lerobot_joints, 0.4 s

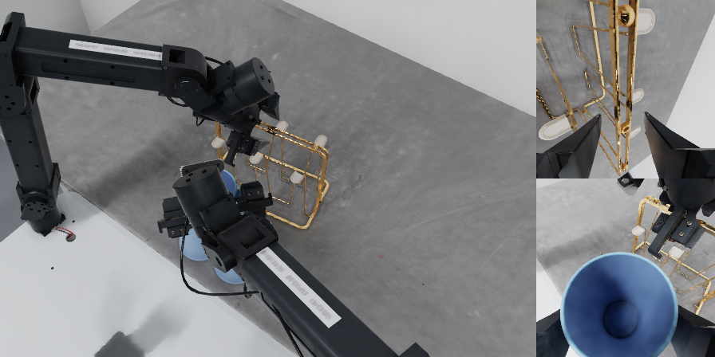R joints 74 61 48 -28 19 13, 151 -13 183, 49 59 -65, 77 -63 1, 76. L joints -49 98 86 -43 -20 -137, 336 6 171, 58 -18 -80, 82 12 56, 42. Camera -170 -358 896, 47 34 -82, 60 -80 1
{"right_j1.pos": 73.8, "right_j2.pos": 61.1, "right_j3.pos": 48.1, "right_j4.pos": -27.9, "right_j5.pos": 19.0, "right_j6.pos": 13.1, "right_grip.pos": 76, "left_j1.pos": -48.8, "left_j2.pos": 97.9, "left_j3.pos": 85.7, "left_j4.pos": -43.2, "left_j5.pos": -19.8, "left_j6.pos": -136.5, "left_grip.pos": 43}

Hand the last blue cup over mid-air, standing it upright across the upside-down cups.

{"right_j1.pos": 74.0, "right_j2.pos": 61.2, "right_j3.pos": 48.0, "right_j4.pos": -28.0, "right_j5.pos": 19.3, "right_j6.pos": 13.0, "right_grip.pos": 100, "left_j1.pos": -48.8, "left_j2.pos": 97.9, "left_j3.pos": 85.7, "left_j4.pos": -43.2, "left_j5.pos": -19.7, "left_j6.pos": -136.5, "left_grip.pos": 0}
